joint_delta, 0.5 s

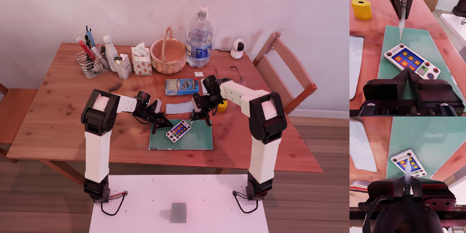R joints 22 111 80 -50 -35 -81, 320 -72 92, -13 54 -83, -97 -24 0, 11. L joints -21 122 68 -20 61 64, 314 27 37, -20 -87 -45, -98 13 17, 0. Camera -165 32 923, 51 -2 -86, -1 -100 2

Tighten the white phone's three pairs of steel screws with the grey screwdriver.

R511513511476480469489
